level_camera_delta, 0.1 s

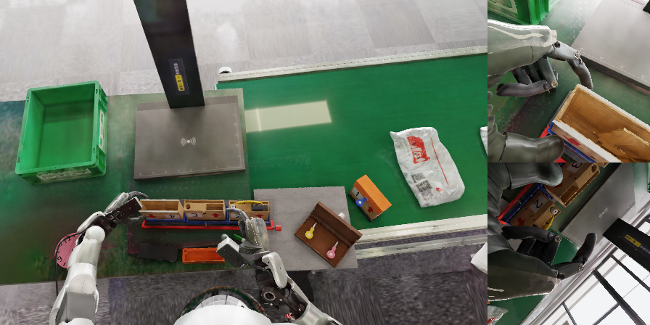R -53 1004 275, -81 46 36, 13 -46 88, 63, tips 23 103 124, 22 177 123, 2 108 56, -15 114 66, -36 110 60. L -369 1201 397, 73 68 1, 0 1 -100, 58, tips 21 -105 128, 23 -174 127, 2 -109 60, -15 -115 69, -37 -114 64. Camera 1300, -1 90 43, 100 1 0

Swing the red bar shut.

R500500500500500500503t500501500i500500500 L488490499500500500504t500499500i500501500m500500500
